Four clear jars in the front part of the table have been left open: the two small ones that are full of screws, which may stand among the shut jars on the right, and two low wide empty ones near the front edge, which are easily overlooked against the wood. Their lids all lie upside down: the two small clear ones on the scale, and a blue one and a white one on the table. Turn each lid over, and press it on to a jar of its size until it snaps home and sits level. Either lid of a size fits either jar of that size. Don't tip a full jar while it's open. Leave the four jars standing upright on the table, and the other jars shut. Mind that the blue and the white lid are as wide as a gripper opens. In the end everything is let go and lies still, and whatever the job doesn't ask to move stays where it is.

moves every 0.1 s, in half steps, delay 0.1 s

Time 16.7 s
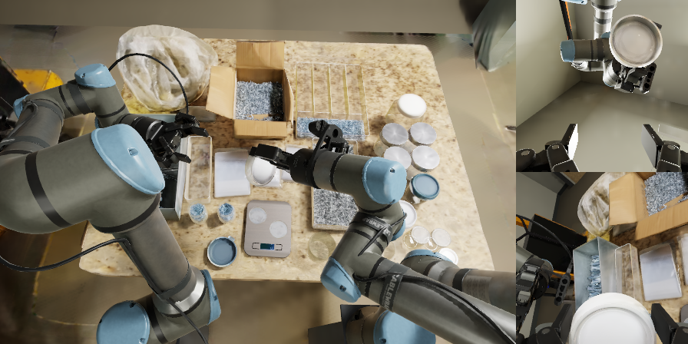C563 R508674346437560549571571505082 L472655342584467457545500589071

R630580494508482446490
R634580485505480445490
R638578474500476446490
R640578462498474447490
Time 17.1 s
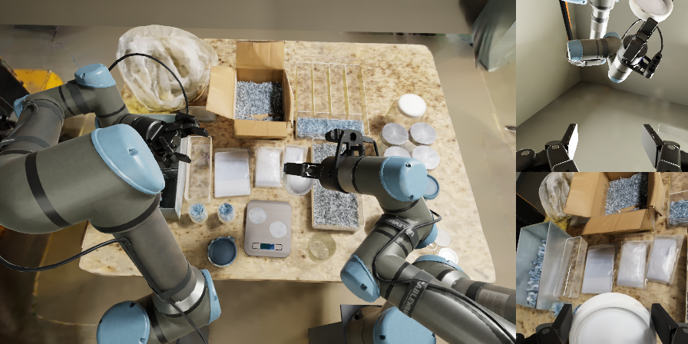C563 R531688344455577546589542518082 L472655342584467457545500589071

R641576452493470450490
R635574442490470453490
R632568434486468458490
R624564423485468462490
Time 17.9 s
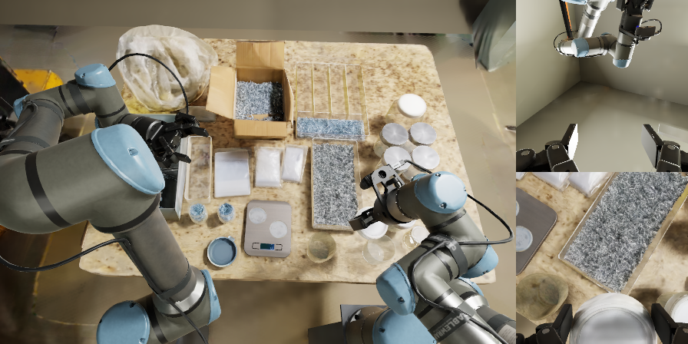C563 R577713321489597520586499551082 L472655342584467457545500589071

R575534421478474483490
R562528427481478488490
R551524436482482490490
R539518447487486494490
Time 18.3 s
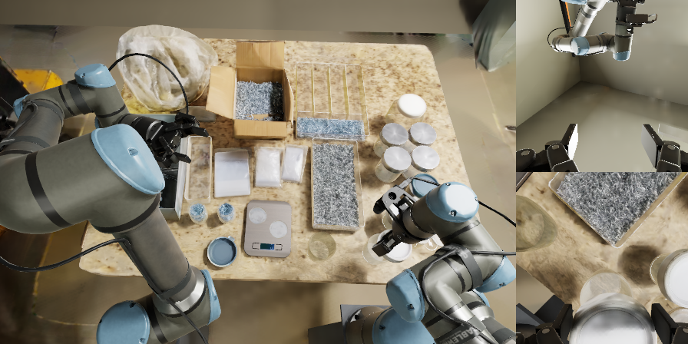C563 R591719307497600506577498564082 L472655342584467457545500589071

R529512461489488495490
R518508476495494496490
R508504488
R501500496
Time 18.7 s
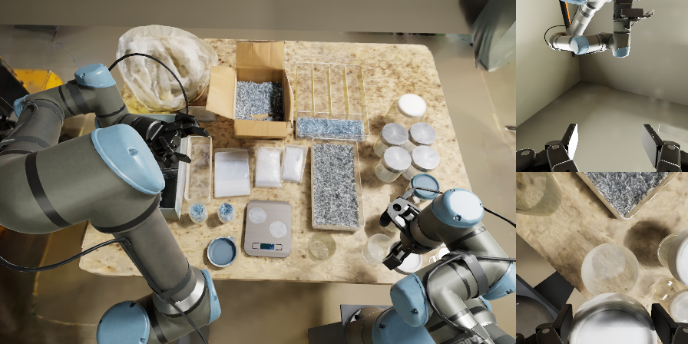C563 R596721300500600500572500569082 L472655342584467457545500589071

hold
hold
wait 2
R489510515
R463534545
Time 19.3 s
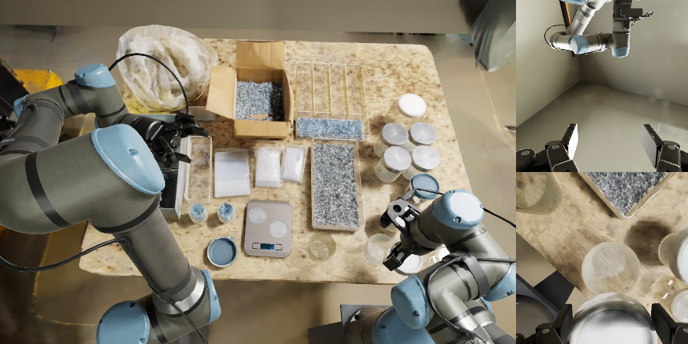C563 R595721300500600500572500569082 L472655342584467457545500589071

R439560567
R444560558
R470534528
R492510506
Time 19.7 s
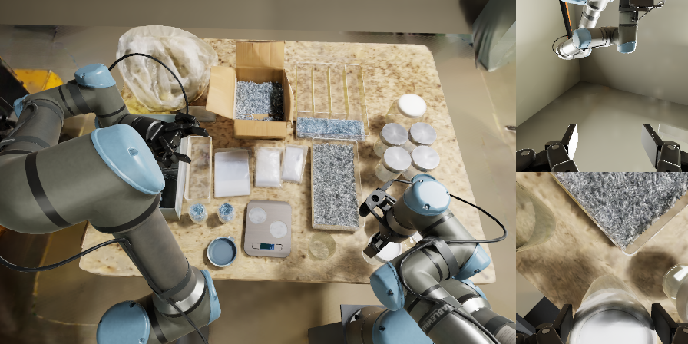C563 R587730310500600500572499569082 L472655342584467457545500589071

hold
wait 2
R501504498
R500506500
R500508500
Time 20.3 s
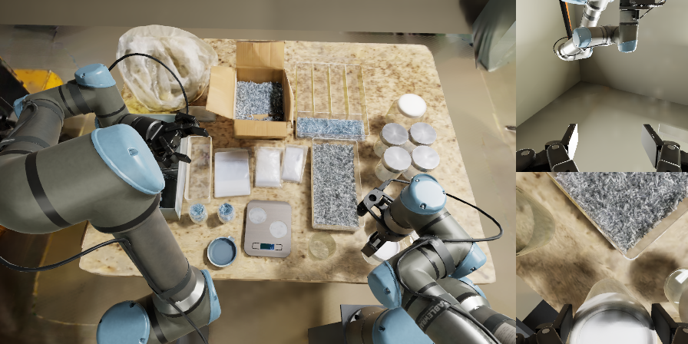C563 R586730310500600500572500569082 L472655342584467457545500589071

R500508500
R500506500
R500506500
R500506500
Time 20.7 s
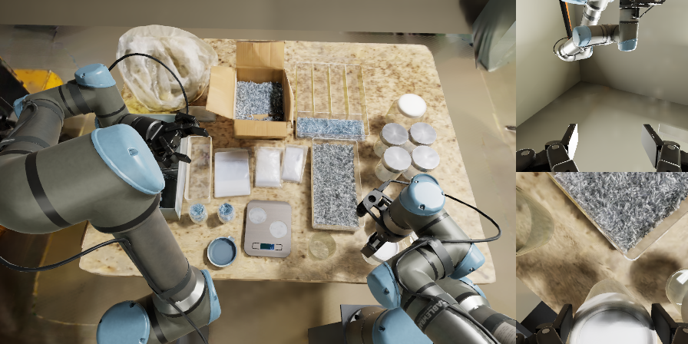C563 R586732310500600500572500569082 L472655342584467457545500589071

R500506500
R500506500
R500506500
R500506500
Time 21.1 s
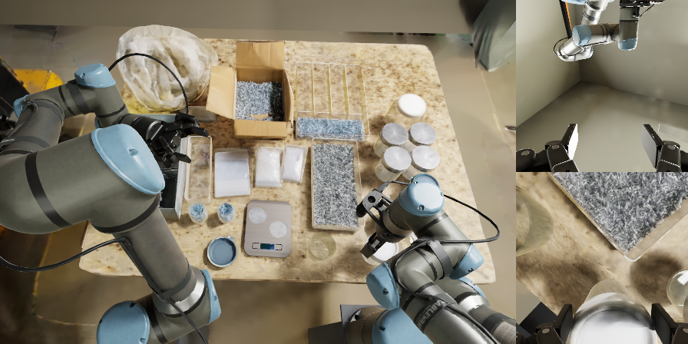C563 R586733310500600500572500569082 L472655342584467457545500589071

R499506502
R499506502
R500506500
hold
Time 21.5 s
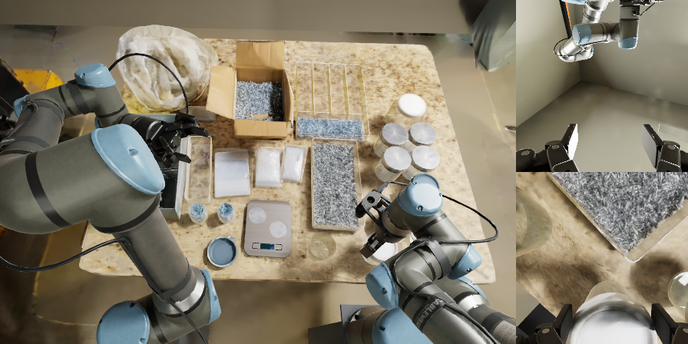C563 R586734310500600500572500569082 L472655342584467457545500589071

hold
hold
hold
R500488500500500500514
R500476500500500500506
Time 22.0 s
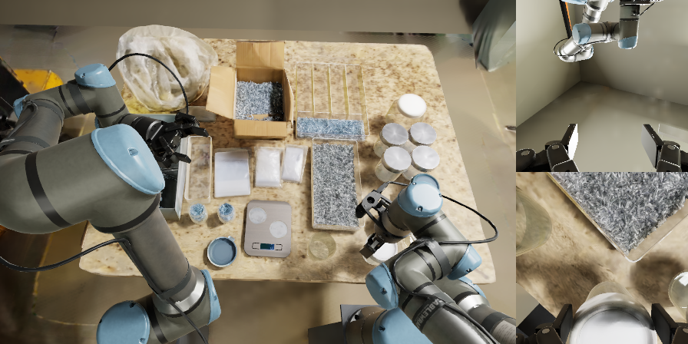C563 R586734310500600500572500569082 L472655342584467457545500589071

R500470500500500500506
R506474495
R512476489
R517476484
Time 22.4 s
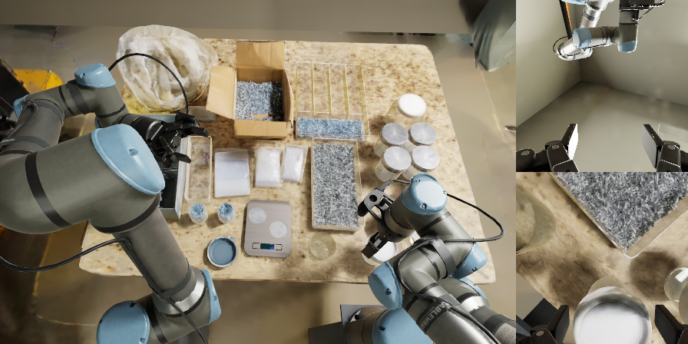C563 R587729310500600500572500569088 L472655342584467457545500589071

R517474484
R517476484
R512478487
R508488494
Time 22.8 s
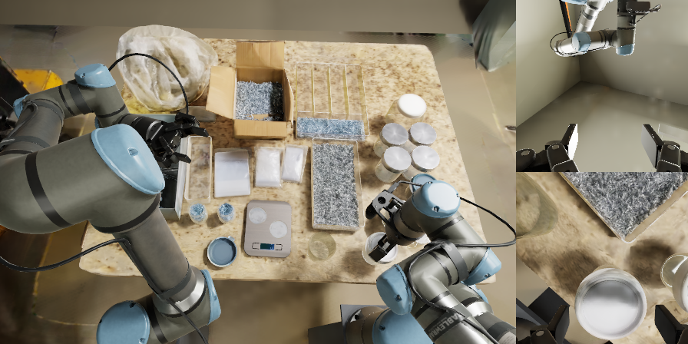C563 R590725306500600500572500569088 L472655342584467457545500589071

R503494499
hold
hold
hold
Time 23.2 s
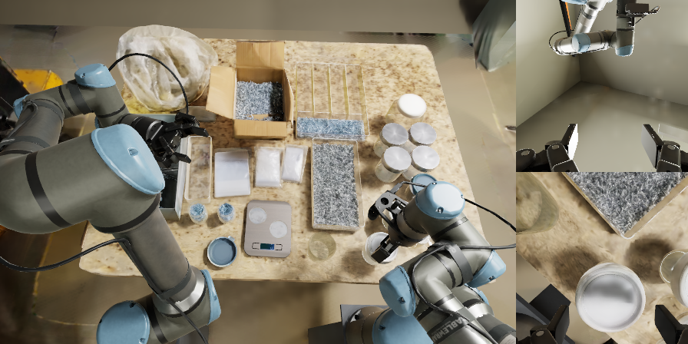C563 R591724306500600500572500569088 L472655342584467457545500589071

R499504502500500500467
R499508502500500500467
R500512500500500500469
R501512498500500500487
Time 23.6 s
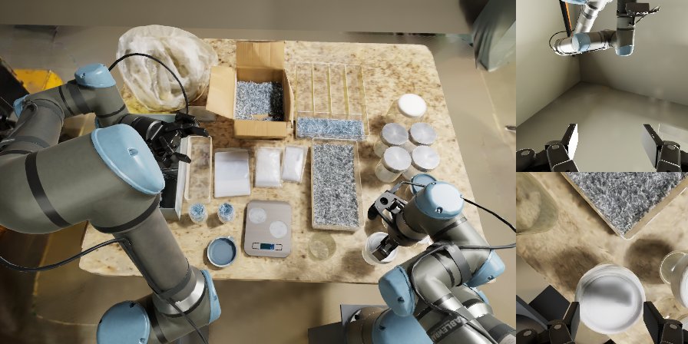C563 R591725306500600500572500569062 L472655342584467457545500589071

R501510498
R500508500
R500508500
R500508500
